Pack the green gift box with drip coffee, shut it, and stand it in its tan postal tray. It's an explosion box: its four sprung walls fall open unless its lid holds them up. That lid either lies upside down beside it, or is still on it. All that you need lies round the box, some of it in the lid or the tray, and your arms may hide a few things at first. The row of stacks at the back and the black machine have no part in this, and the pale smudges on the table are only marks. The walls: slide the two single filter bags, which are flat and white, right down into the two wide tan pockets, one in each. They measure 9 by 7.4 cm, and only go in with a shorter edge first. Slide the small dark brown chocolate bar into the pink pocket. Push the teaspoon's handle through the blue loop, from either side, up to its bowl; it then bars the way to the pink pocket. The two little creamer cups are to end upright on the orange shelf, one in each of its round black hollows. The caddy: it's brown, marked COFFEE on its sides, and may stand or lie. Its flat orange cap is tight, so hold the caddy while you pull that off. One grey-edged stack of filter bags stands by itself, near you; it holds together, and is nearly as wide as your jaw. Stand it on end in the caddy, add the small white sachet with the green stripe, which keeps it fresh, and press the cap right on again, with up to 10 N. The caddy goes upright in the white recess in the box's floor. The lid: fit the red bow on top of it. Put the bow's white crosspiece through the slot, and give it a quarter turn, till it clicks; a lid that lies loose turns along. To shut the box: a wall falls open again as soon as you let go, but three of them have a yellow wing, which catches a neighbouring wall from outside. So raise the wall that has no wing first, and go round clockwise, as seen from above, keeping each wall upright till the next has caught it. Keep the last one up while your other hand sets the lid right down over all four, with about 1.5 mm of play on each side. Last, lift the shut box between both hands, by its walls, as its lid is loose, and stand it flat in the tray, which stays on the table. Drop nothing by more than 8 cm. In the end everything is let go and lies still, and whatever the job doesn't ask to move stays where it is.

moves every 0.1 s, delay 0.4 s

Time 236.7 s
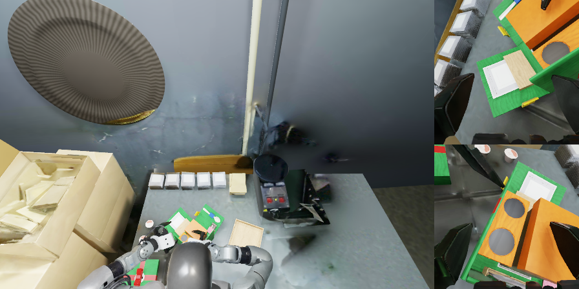C548 R470741322428557540529472592081e545716300 L453736332553557563535553423080e407683271

R502496508503502500500 L465500532493502520500
R502496508503502500500 L457500541492501523500
R502496508503502500500 L454499550493499522472
R502496508503502500500 L451498555494498520472
R502496508503502500500 L458510546493490505460
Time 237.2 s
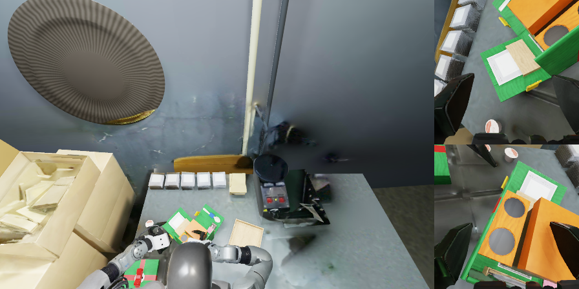C548 R470741322429558540529472592081e545716300 L445734334548565559525554420080e408682270

R502496508503502501500 L464523535491482492462
R503496508503502500500 L480533517488478479460
R502496508503502500500 L490536507487477473476
R503497508503503500500 L497528500490481475493e505526505
R503497509503503500500 L500518501493485480500e504522502
